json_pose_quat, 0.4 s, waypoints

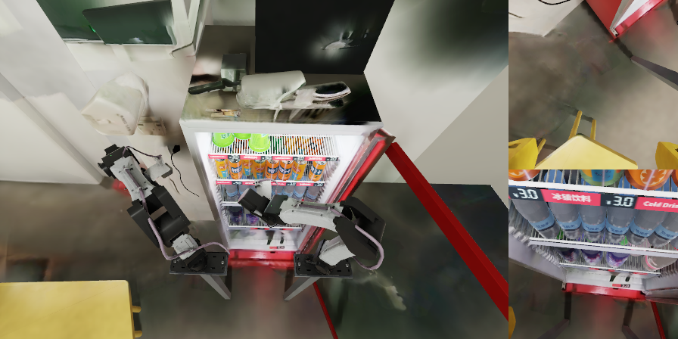R 220 0 553, 63 7 -77, 10 -99 -1, 94. L 220 394 627, 18 -11 -98, -63 -77 -3, 68. Camera -196 24 1419, 55 1 -84, 2 -100 0
{"right": {"position": [0.220, 0.000, 0.553], "rotation": [0.021, -0.940, -0.045, -0.336], "gripper": 0.094}, "left": {"position": [0.220, 0.394, 0.627], "rotation": [0.022, 0.936, -0.337, 0.103], "gripper": 0.068}}

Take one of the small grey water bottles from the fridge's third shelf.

{"right": {"position": [0.229, 0.029, 0.497], "rotation": [0.003, -0.919, -0.034, -0.392]}, "left": {"position": [0.202, 0.393, 0.598], "rotation": [0.009, 0.899, -0.432, 0.070], "gripper": 0.063}}
